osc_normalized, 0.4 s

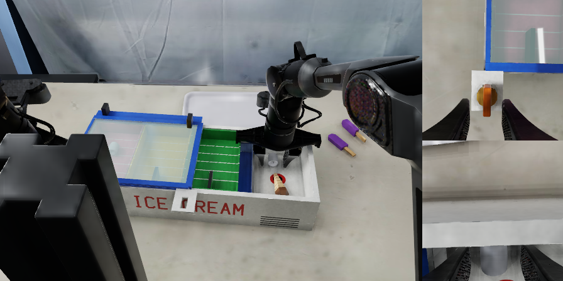R 412 -163 36, 16 -1 -99, -6 -100 1, 41. L 262 238 154, 30 -3 -95, -7 -100 1, 27. Camera -157 -48 592, 75 2 -66, 3 -100 0

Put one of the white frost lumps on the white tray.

[-0.002, -0.001, 0.000, -0.006, 0.003, -0.009, 1.00, 0.000, 0.000, 0.000, 0.000, 0.000, 0.000, 0.43]
